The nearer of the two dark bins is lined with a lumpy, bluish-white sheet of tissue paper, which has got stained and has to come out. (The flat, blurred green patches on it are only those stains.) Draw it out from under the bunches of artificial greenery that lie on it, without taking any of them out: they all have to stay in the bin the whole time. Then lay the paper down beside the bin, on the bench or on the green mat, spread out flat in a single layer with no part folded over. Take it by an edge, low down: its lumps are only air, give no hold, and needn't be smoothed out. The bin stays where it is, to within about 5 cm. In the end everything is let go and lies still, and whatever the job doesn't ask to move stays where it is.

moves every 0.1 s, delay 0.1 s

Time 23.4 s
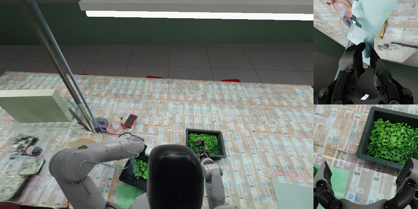C548 R568768382485557581599502517121e578765259 L439732373457579543466530411008e423633302

L466505504502498505493e481510501
L465505504502497505493e481511502
L466508503502497504493
L464508504502497505493
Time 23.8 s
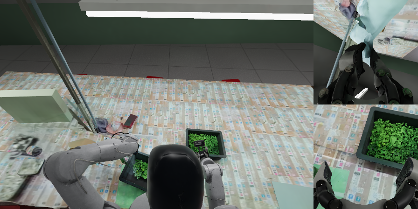C548 R568768382485557581599502517121e578765259 L428732376452575545465531412008e418635303

L467508503501497505493
L473517504501498503493
L475525504501498502493e487518512
L481524501e489516511
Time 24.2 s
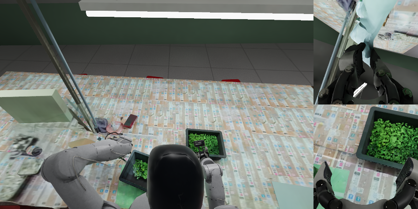C548 R568768382485557581599502517121e578765259 L415738379446570547466532412008e414640305

L487527501
L489532503
L489535500
L485532493498499499493
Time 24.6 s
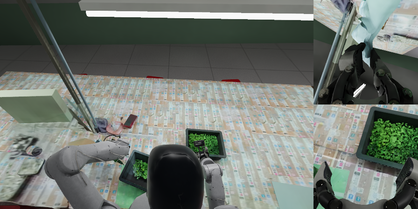C548 R568768382485557581599502517121e578765259 L411748380446570546466532412008e411645310

L480530487498498497493
L484521488498498497493e482513496
L483514482497498495493e477508485
L480510476497498493493
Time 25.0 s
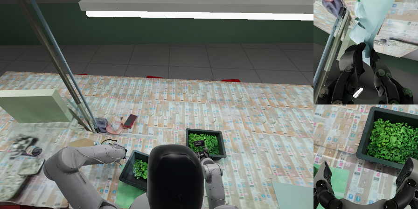C548 R568768382485557581599502517121e578765259 L404757377448573544469532410008e406651310

L478508474497497494493
L478509475497498493493
L477511474496498492493
L477510474496497493493
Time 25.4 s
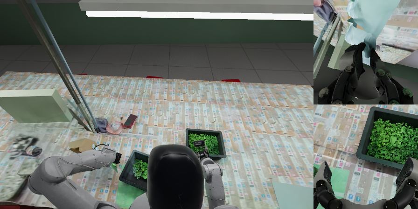C548 R568768382485557581599502517121e578765259 L396761368455580539474530408008e396652299

L477511475497497493493
L477514475497497493493e482509470
L478514475496497493493e486508474
L479516477497498493493
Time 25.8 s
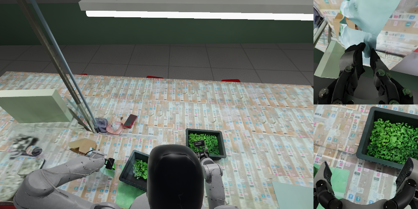C548 R568768382485557581599502517121e578765259 L386766358463587533479527406008e388654288

L477517477497498493493
L478518477496498493493
L479519479496498494493
L479522478496498493493
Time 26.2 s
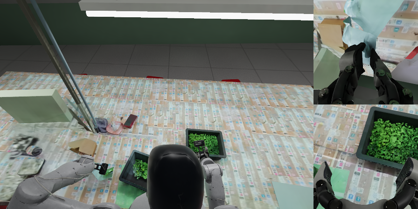C548 R568768382485557581599502517121e578765259 L378774349472592528483524404008e385656282

L480522479497498493493
L480523480497498494493
L482525480496498493493e496510505
L483526479495498494493e496511506
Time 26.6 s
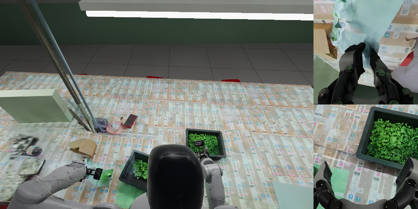C548 R568768382485557581599502517121e578765259 L371783342482596523487521403008e383659280

L484527479495499494493
L486530480495499493493
L486529481496499494493
L489529483496499494493
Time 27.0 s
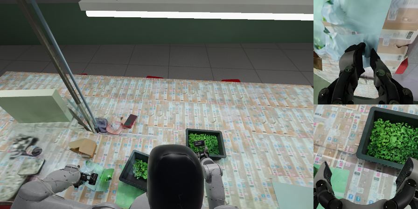C548 R568768382485557581599502517121e578765259 L365794335491598516490515402008e381667281

L490531483495499494493
L491531484495499495493e493530498
L493527486496499497493e495527498
L495523488496499498493
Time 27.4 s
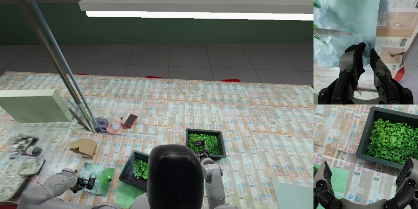C548 R568768382485557581599502517121e578765259 L361805329498600509491509401008e377678280

L497519490497499498493
L497515492
L498512492498500500493
L499510493497500499493
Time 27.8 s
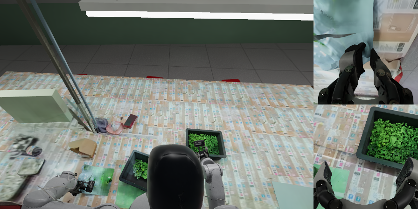C548 R568768382485557581599502517121e578765259 L359812326500600506492506400008e376685279

L499508496
L498507495
L499507495498500500493
L500507496
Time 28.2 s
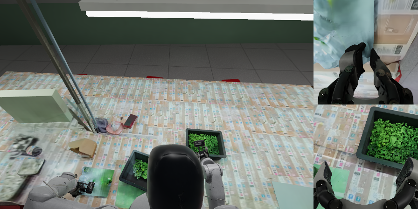C548 R568768382485557581599502517121e578765259 L358816324501600503492503400008e377686284

L500507497
L500505497
L500502499
hold
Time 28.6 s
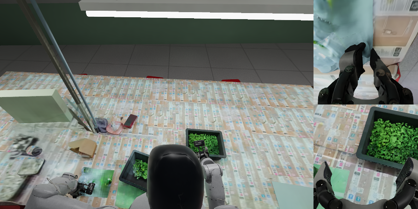C548 R568768382485557581599502517121e578765259 L358817323500600503492503400008e378686286

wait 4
L500499500499500501517
L500499500499500501517
L501494500500500500528
L500489499500500500517
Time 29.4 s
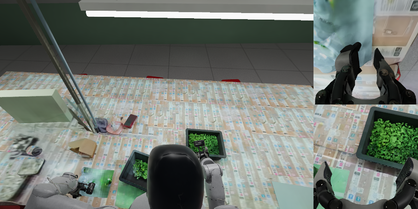C548 R568768382485557581599502517121e578765259 L358817324500600502492502400025e378686285

L497478499500500500531
L499480501500500500524
L501474507502499499513
L496456503501500500514
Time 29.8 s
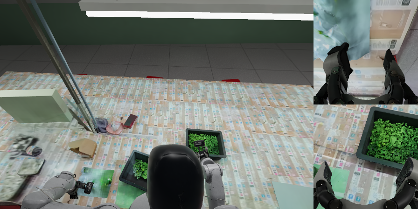C548 R568768382485557581599502517121e578765259 L358808323501600501492501400060e377680279

L490442503501500501513
L488461499499501502508
L495489497e505487506
L500501497e502497504
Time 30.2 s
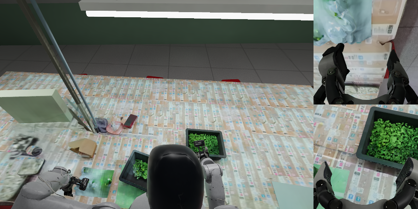C548 R568768382485557581599502517121e578765259 L356794324501600503492503400072e381667282

L500500498
hold
hold
hold
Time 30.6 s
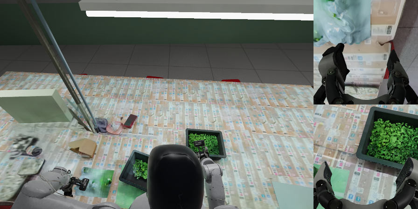C548 R568768382485557581599502517121e578765259 L356794324501600502492502400072e381667283

hold
hold
hold
hold
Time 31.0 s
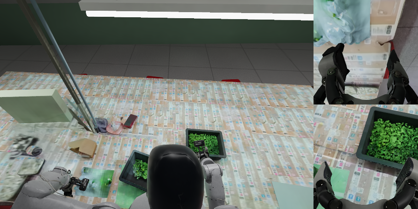C548 R568768382485557581599502517121e578765259 L356794324500600502492502400072e381667283

hold
hold
hold
hold
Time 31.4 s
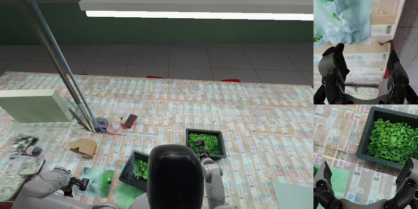C548 R568768382485557581599502517121e578765259 L356794324500600502492502400072e381667283

hold
hold
hold
hold
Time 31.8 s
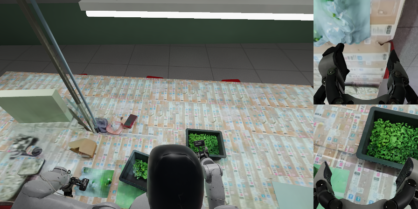C548 R568768382485557581599502517121e578765259 L356794324500600502492502400072e381667283

done
